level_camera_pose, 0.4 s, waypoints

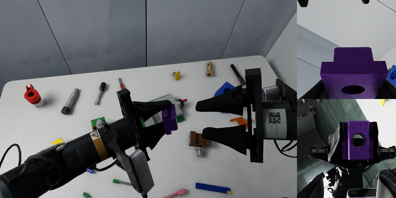R 100 308 163, -90 39 21, 27 85 -45, 52. L 36 363 204, 88 2 47, 22 87 -45, 43. Camera 710, 0 83 55, 100 0 0
R525577291410539521527585455052 L509591301588502547522587455043

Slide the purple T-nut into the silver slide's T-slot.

L510589301589499545525585454000
